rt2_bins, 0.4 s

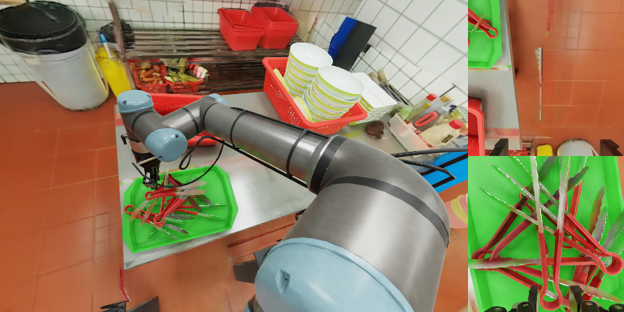R 393 74 147, -22 5 -97, -95 22 23, 33. L 373 362 435, 47 0 -88, -1 100 -1, 87. Camera 82 0 776, 47 -31 -83, -32 -93 17

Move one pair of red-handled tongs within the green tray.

0 127 128 119 128 128 127 139 128 128 128 128 128 128 1
